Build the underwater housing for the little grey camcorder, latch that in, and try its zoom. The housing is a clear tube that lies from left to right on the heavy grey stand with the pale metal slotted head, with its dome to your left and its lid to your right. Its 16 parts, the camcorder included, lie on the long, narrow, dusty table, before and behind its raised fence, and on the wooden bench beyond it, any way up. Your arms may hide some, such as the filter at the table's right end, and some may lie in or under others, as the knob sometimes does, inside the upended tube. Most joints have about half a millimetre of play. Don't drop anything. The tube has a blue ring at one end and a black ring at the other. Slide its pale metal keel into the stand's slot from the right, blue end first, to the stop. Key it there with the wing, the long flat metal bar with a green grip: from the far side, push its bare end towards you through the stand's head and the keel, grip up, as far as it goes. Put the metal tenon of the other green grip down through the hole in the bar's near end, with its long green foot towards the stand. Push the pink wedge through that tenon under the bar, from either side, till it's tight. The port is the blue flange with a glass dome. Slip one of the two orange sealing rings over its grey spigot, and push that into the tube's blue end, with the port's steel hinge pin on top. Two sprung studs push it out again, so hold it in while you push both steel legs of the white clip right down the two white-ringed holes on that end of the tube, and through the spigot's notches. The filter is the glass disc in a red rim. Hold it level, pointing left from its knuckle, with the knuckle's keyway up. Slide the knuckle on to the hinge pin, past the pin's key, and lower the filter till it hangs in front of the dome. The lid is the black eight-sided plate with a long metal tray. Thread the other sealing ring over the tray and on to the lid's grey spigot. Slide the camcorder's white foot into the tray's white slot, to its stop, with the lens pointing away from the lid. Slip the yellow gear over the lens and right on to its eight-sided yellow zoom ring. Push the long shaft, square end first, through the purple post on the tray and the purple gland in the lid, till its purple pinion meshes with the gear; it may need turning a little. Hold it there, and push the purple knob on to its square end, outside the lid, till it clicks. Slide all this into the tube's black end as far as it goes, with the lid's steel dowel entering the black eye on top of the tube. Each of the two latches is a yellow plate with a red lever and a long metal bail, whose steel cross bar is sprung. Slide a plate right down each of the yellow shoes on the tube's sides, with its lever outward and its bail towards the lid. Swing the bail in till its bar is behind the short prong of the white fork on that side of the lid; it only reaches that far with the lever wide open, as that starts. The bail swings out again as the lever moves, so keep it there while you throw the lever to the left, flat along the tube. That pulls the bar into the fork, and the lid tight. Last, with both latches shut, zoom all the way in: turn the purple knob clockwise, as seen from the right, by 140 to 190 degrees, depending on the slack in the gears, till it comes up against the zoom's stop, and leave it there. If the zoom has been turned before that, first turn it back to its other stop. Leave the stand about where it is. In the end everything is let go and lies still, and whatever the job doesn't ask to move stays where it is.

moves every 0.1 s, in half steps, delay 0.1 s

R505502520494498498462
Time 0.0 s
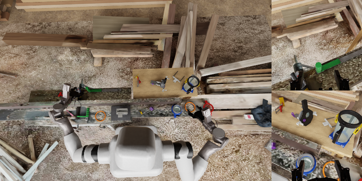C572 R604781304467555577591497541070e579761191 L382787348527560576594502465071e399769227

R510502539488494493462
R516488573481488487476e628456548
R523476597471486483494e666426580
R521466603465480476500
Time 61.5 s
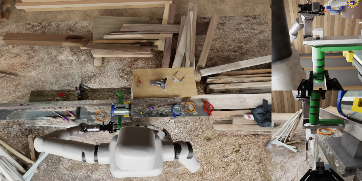C572 R482827272403511521520494598000e585769211 L465790271600500502498501600024e369722246

L502510498
L500508498
L500506498
L500504498e500508490
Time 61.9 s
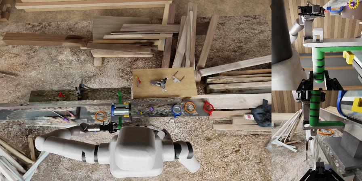C572 R482827272403511521520494598000e585769211 L465791271600499502498501600024e369723246

L500504498e498508490
hold
hold
hold
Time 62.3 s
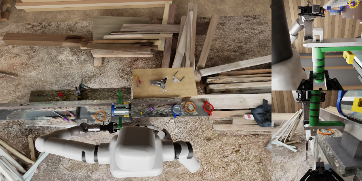C572 R482827272403511521520494598000e585769211 L466792271600499502498500600024e369724245

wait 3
L500502498498500500514
L500502500498500500512
L500502500500500500509
hold
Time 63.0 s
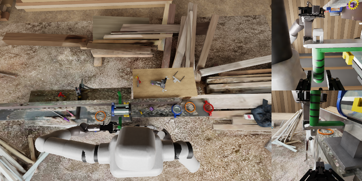C572 R482827272403511521520494598000e585769211 L465792271600499502498501600034e369724245

hold
hold
L476498497
L452500498
L443510511484488501500
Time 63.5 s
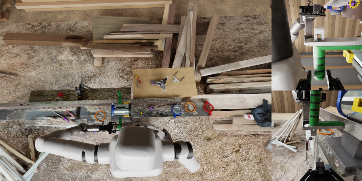C572 R482827272403511521520494598000e585769211 L463792271600498501499501600034e369723245

L449514524470476501500
L453520524456468496492
L455522528446462491492
L455522526445464487495e497504476
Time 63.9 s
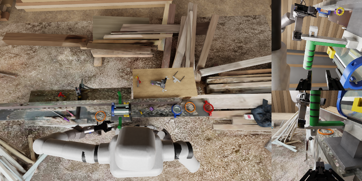C572 R482827272403511521520494598000e585769211 L452794277598498522479527594030e368722242

L453520526447462483500e497506476
L450518532449460478500
L451518530451460472500
L452518534458458468500
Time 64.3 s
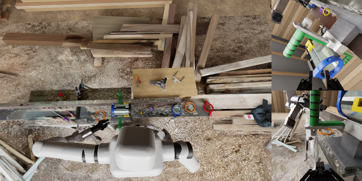C572 R482827272403511521520494598000e585769211 L442798285586498551462564566027e368723239

L456518532460458466500
L456518532464458462500
L454518532468456460500
L453522528472456459500e508536456
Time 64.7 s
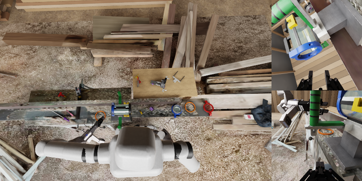C572 R482827272403511521520494598000e585769211 L430801294564497577466589532027e369728237

L449522526474452457500
L443526521476450457500
L445526515478452455500
L441526511482450453500
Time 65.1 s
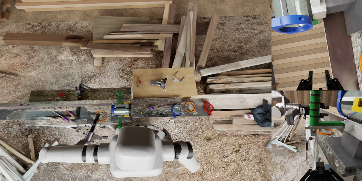C572 R482827272403511521520494598000e585769211 L419806300532498595490599505027e371735229

L441526509484450453500
L442526505488450451500
L442524505490450451500
L440522501494452452500
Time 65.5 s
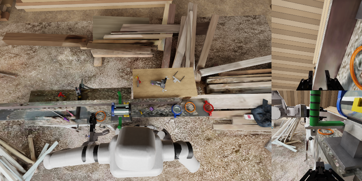C572 R482827272403511521520494598000e585769211 L405813302494505600526597497027e375741220

L442518501498452450500e522522457
L438520501500450450500e526522455
L438516499504450450500
L436512501508452450500
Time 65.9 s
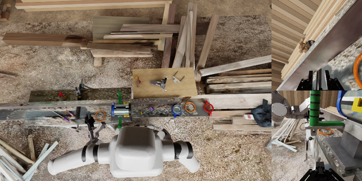C572 R482827272403511521520494598000e585769211 L392818301462515591558581511027e379746213

L438510503512454451500
L434508503516454451500e530518453
L432508503518454451500e537518446
L418510494518452451500
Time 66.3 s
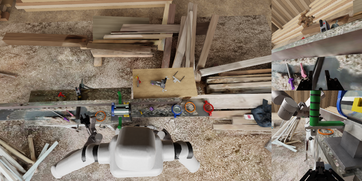C572 R482827272403511521520494598000e585769211 L378822302441527576575553539027e383749208

L422508498520454451500
L426512498520458451500e519508475
L430518499520462451500e521508473
L440518493516468463500
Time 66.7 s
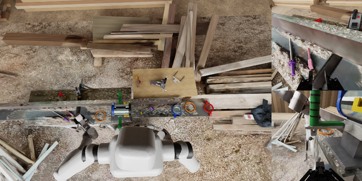C572 R482827272403511521520494598000e585769211 L363826300432543560571517568027e387750203

L456510500513478475500
L478506499507490486500
L490498500
hold
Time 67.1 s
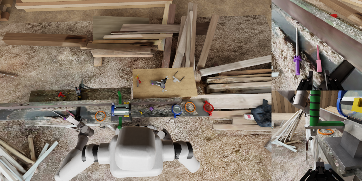C572 R482827272403511521520494598000e585769211 L356829300433550554563500578027e388751201

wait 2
L490508510500496500495
L479518519500494500495
L473524527
L471524529
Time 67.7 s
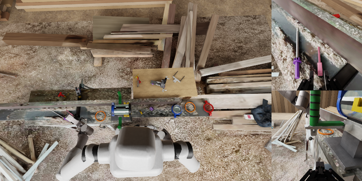C572 R482827272403511521520494598000e585769211 L353831302431550553561500579023e389753203

L477518521
L485512513
L494508506500500498477
L500504502500500500477
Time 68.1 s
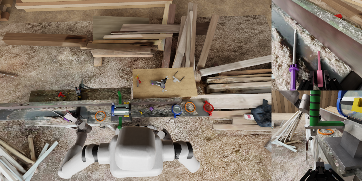C572 R482827272403511521520494598000e585769211 L348834306431550553561500579017e389755207

L500500500500500500490
L502502500500500500490
L502502500500500500489
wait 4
R506500500492500508500 L502478500
R514500503481502517500 L502456500
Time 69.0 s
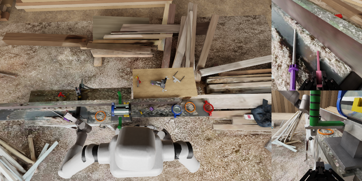C572 R482826272403510521521496598000e585769211 L349834306431550552561500579012e389755206

R522506503471504527500 L504438498502506500490
R526508503464504534500 L510434492500512500490
R526512505464504534500 L537452474500532502490
R524510507466504532500 L560468461500550502490e475402441
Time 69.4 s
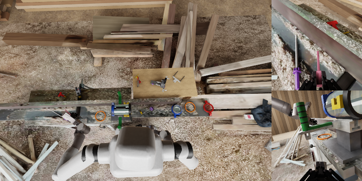C572 R487826273403493524522523595000e583771215 L352823305436550558567499575012e385745202

R516508503475502523500 L577482442496560502490
R510508502481502515500 L581478440496564502490
R504504500490502510500 L585480442496564502490
R500504498 L587482444496564502490e506420464
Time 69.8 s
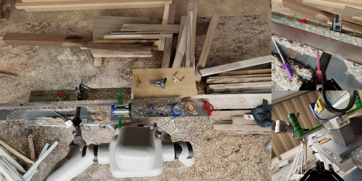C572 R490827274406482528519542589000e579774219 L368818296467549581592499538012e380725192

L587484448496564502490e518440461
Re513498515 L581482450498562502490
Re515498515 L580482458498562502490
R502502496 L584486462498564502490e528492465
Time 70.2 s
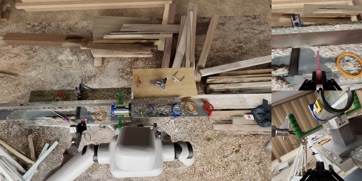C572 R490827275406481529519543588000e579774220 L389814286509550586599500489012e381713187

L578486470500562500490e521502477
L575486476502562502490
L577488480502562502490
L581494478500564500490e485520519
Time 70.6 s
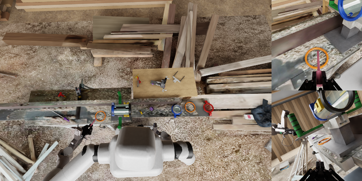C572 R490827274406481529519543589000e580774221 L408812279548551572583500445012e383712185

Re512498511 L579498480502566500490e487534521
Re511498513 L572498491504564502490
L574502492502566502490
L575506488502566500490e465538570
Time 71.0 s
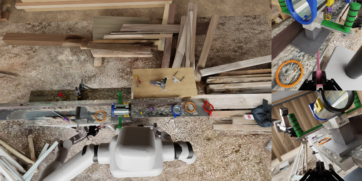C572 R490827274406481529519543588000e581774222 L425812273576551541548500412012e378716194

L569514487500564500490e468540585
L562514497502562498490
L552508499502540500490
L540504502502516502490
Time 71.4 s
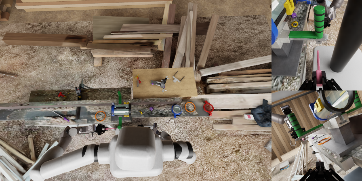C572 R490827274406481529519543589000e581774222 L439814270586550505506499400012e370722211

L526500501
L510496504
hold
hold
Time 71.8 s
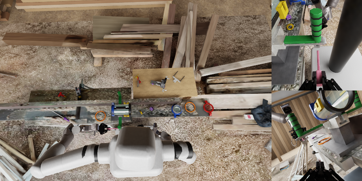C572 R490827274406481529519543589000e581774223 L443815270586551501502500400012e369723214

hold
R491484514508500502529 L481496513492492506490
R483468527516500507529 L463494526485486511490
R490440544521502511521 L444468543485480513490
R503422554523506513505 L433440553483474511490
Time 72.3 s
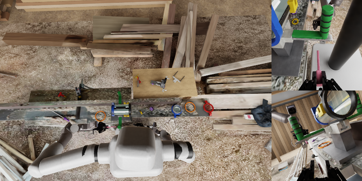C572 R489823278407477527518537591026e581774224 L437813274583555504510493401012e369720214

R527404559523508511500 L437416561496474506490
R541394558522510509500 L445402565508478502490e532522423
R543388554520512507500 L459392566516484501490e529526439
R536388548520510507500 L473384571526488499490
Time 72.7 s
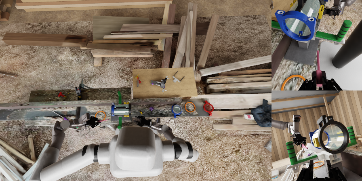C572 R494803290411465529522523595029e587772225 L426796286580558516526490404012e373719203

R522382543522504507500 L491382568534496498490
R512380545524502505500e514490497 L505384566538502498490
R494378548530500503500e498504508 L527388565540510496490
R484380551534500504500 L543392564542514492490
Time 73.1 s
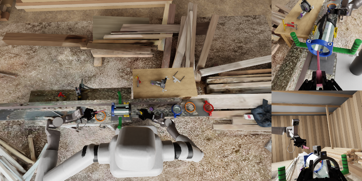C572 R498779300413458526524508597029e593768226 L425773299580551530528512405012e375722199

R461396554538496502500 L563404563542520492490
R445412559540492498500 L577416560538524492490e464476576
R419438562541488490500 L582446552528528499490e461456598
R401460565541484486500 L578476548520530509490
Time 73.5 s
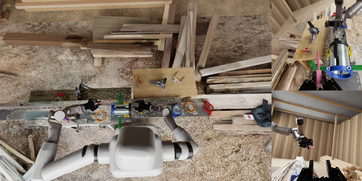C572 R489761311412454510520482596029e587771238 L438754313587537531516538409012e371721211

R401476555535482486500e420508614 L550500538509522514490
R408488544529484483500 L525516531501516518490
R431496529519488487500 L507512518499508512490
R451498518510490490500 L502502506
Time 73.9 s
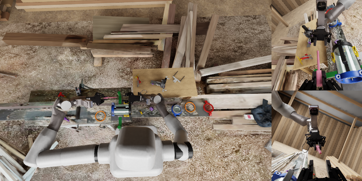C572 R470758320407465490506459591029e573773259 L447754320588543521500544410012e366712228

R474502509504494494500
R490498502
hold
hold
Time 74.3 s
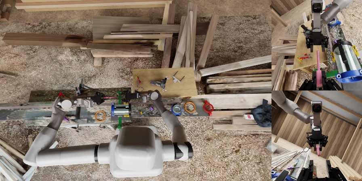C572 R466757322406468486501456590029e570771264 L447754320587544520499544410012e366712227

hold
R522508505498502496491 L485510489502492498490
R546514510496504490491 L469520478506484496490
R587528518491508480494 L446534457508474496490
R615536520489510473500 L433546441508468498490
R629542518487514469500 L431558431504472502490
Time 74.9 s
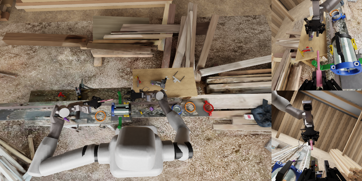C572 R478761325403478490500460592020e580769261 L438760314583544534510548413012e370719213

R629542514486514467500e610450463 L438566425498480508490
R632540508486514467500e606438463 L450576421490492510490
R634542506484514463500 L460584420484502507490
R634542502482514461500 L478594421478514503490
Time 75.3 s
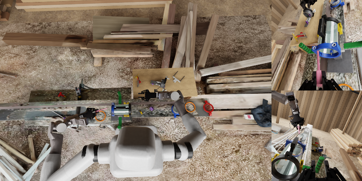C572 R504770328400500501501470596020e601759254 L426775299577550540516547413012e379725193

R634540500482514461500 L492600422472522497490e476488531
R634538496480514461500 L513602429467526488490
R634538496480514459500 L529604435463526482490
R636536497480516457500 L545600436461516480490
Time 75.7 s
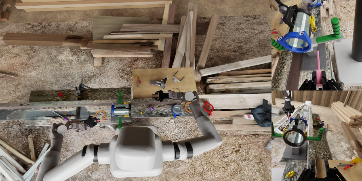C572 R532778328405529509505484599020e616743246 L427795284584551517503527404012e375723200

R636534499478518459500 L551588442463506480490
R580518498487510475500 L534554460477504489490
R580520500487512475500 L529538473484500493490
R612532499480518465500 L543536474485496489490
